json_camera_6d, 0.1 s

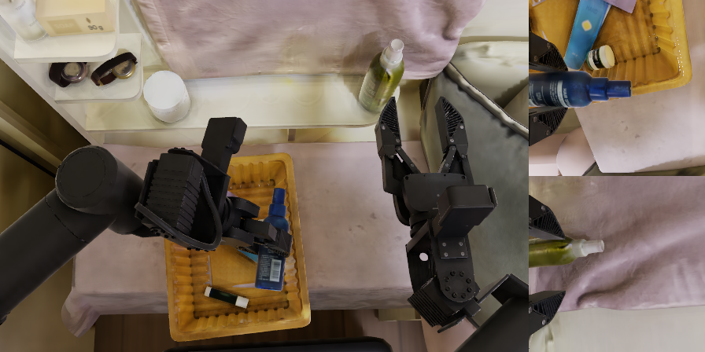R 202 -92 751, -3 -91 41, 100 -1 5, 60. L 11 104 855, 47 35 81, 87 1 -50, 41. Camera 950, -2 -25 -97
{"right": {"position": [0.202, -0.092, 0.751], "rotation": [0.044, -0.407, -0.913, 0.999, -0.011, 0.053], "gripper": 0.060}, "left": {"position": [0.011, 0.104, 0.855], "rotation": [0.178, -0.938, 0.297, 0.866, 0.006, -0.500], "gripper": 0.041}}

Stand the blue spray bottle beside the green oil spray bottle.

{"right": {"position": [0.202, -0.092, 0.751], "rotation": [0.044, -0.405, -0.913, 0.999, -0.010, 0.052], "gripper": 0.061}, "left": {"position": [0.017, 0.097, 0.849], "rotation": [0.153, -0.953, 0.260, 0.868, 0.004, -0.497], "gripper": 0.026}}
